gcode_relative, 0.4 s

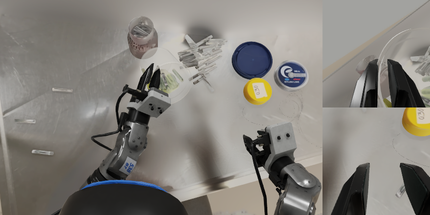R 213 -241 60, 69 28 -66, 29 -95 -10, 35. L 349 -1 139, 96 -27 4, -21 -83 -51, 10. Camera 106 -21 700, 26 0 -96, 2 -100 0

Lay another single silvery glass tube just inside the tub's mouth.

T1 G91 G1 X-10.0 Y-19.9 Z-19.0 A-2.3 B-0.3 C-7.3 S40.0
T2 G91 G1 X0.0 Y0.0 Z0.0 A0.0 B0.0 C0.0 S0.0
